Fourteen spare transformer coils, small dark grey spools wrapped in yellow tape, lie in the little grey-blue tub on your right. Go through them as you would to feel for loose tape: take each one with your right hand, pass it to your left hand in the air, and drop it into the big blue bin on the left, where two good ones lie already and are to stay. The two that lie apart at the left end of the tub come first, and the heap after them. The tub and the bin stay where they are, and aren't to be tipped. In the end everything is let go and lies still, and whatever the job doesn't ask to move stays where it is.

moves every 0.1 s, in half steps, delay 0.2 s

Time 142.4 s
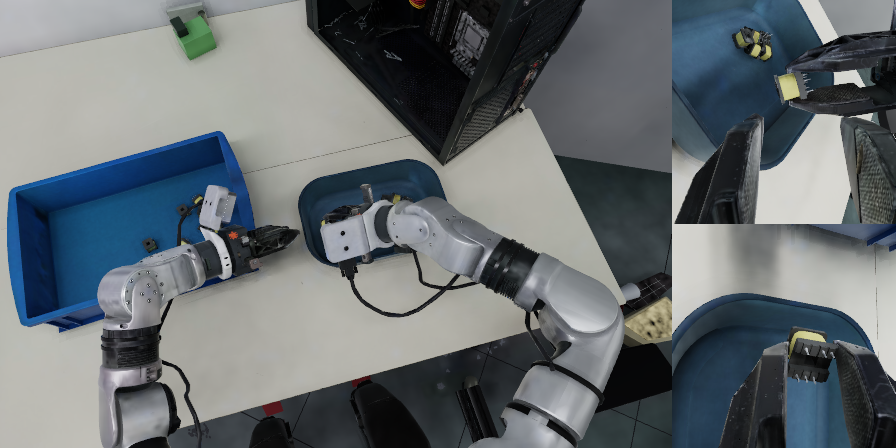C569 R496665312431568525476446581017e564623272 L487659307583535544553426459032e445645246

R487482498501498507490 L504498502
R493486498 L504498502
R493490498 L506498500
R493490498 L506498500
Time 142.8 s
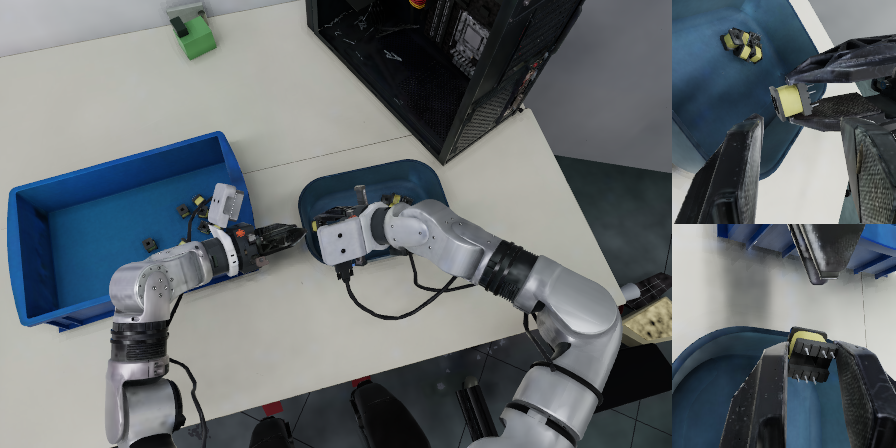C569 R494663311427564524478445580017e564625272 L489660308584533543550425458032e446645248

R496492498 L503496500
R496496498
hold
hold
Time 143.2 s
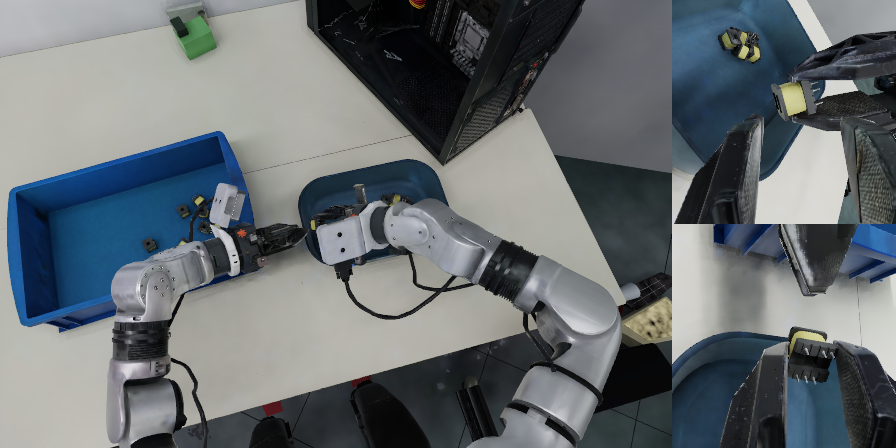C569 R493662311426563524479444580017e564625272 L489660308585532542550425457032e446645248

hold
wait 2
L510508505
L518516511
L525518515
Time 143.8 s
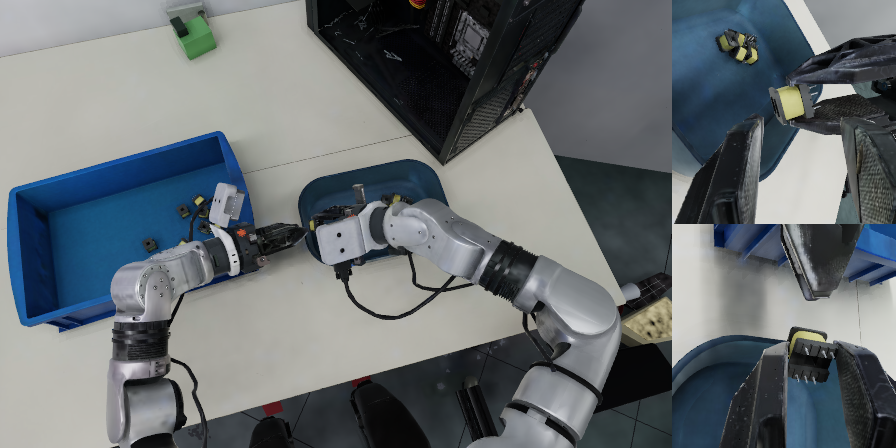C569 R493662311425562524479444580017e564625272 L489659308585531542549424457032e447645248

L525518518
L519512515
L512512510
L504508504
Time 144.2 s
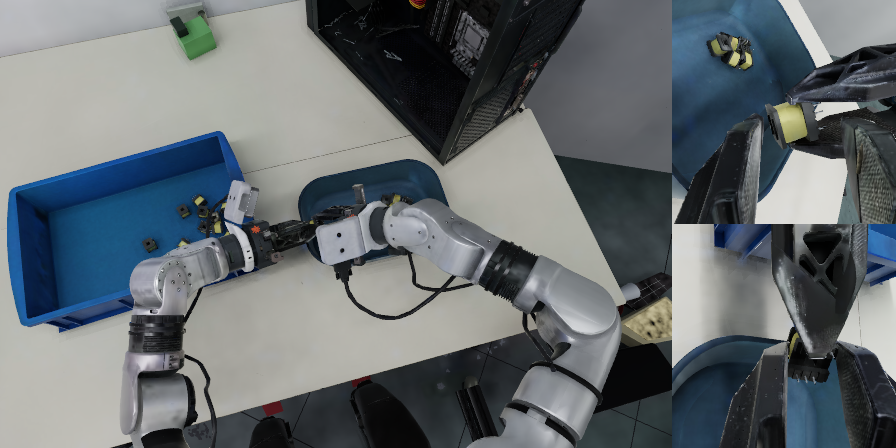C569 R493662311425562524479444580017e564625272 L494661310586530542547423457032e449645249

L503504503
L501502501501500504467
L501502501501502504467
L503500500500502503481
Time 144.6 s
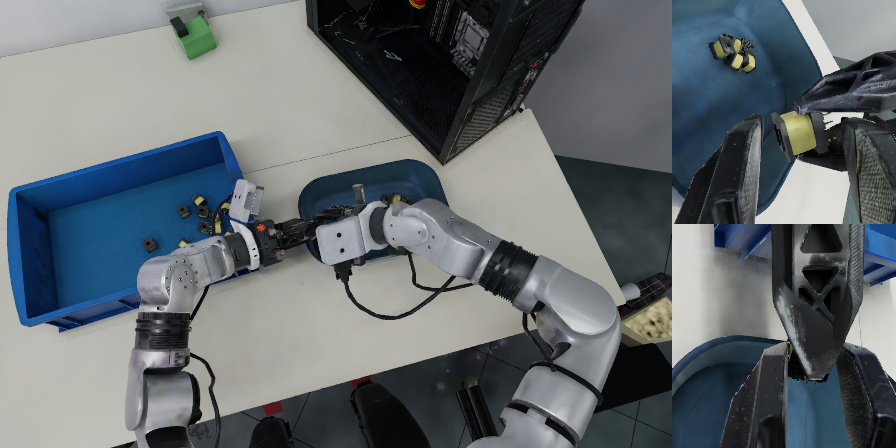C569 R493662311425562524479444580017e564625272 L495663311585530543548423458026e451645250

L503500500500502503482
L503500500501500501482
hold
R500500500500500500514
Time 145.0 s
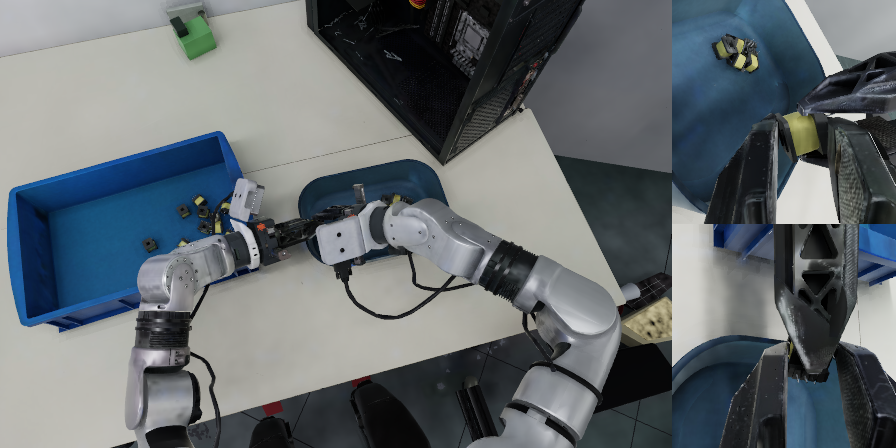C569 R493662311425562524479444580017e564625272 L495663311585531543549424458019e451645250

R501500499500500500512
R509494498500502500510 L492496494
R514490495500504500500 L479492492499498501490
R540488502493518501500 L451480488499484514490
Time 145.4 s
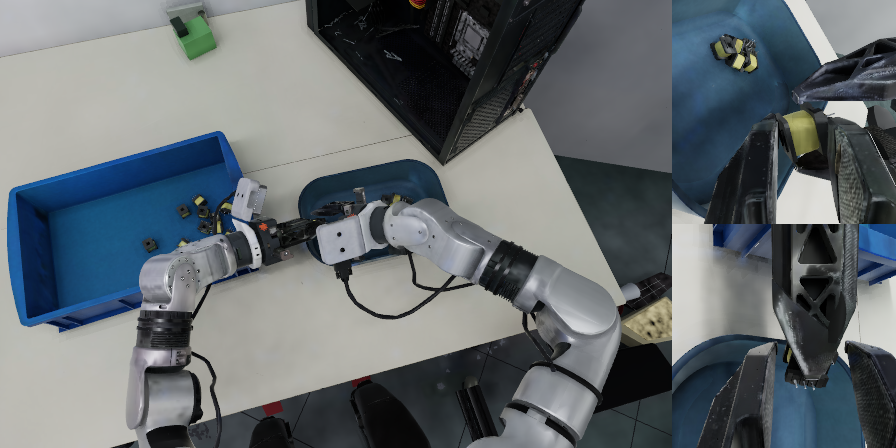C569 R493662311425562524479444580027e564625272 L496663311585531542549424457019e451645251

R556486505486530502500 L426470487499472525490
R574502522476548503500 L399470503502454541490
R579520530470560503500 L384482522502440555490
R580536540466568504507 L368506540502436555490
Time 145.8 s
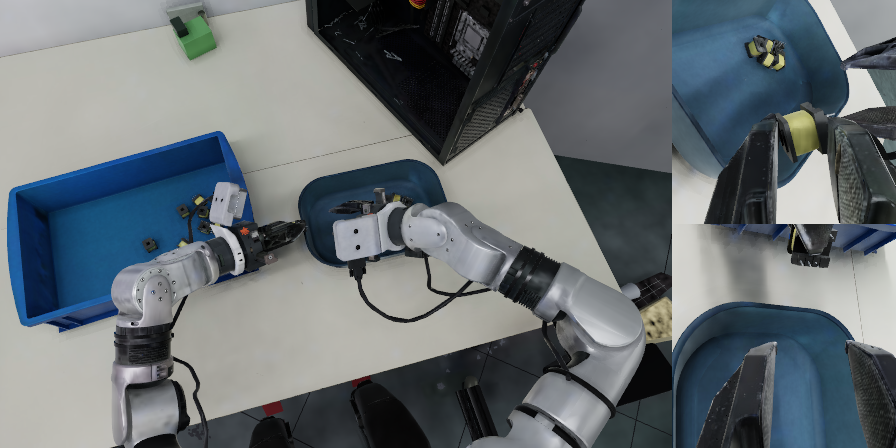C569 R499661312428563529486446583028e568623269 L488661310578539549559428462019e447646247

R579544544464572503507 L355520549500438554490
R577550549464572503500 L349544554499444550490
R583554552466574501500 L346558557499446550490
R573554544469566501500 L372568547500456541490
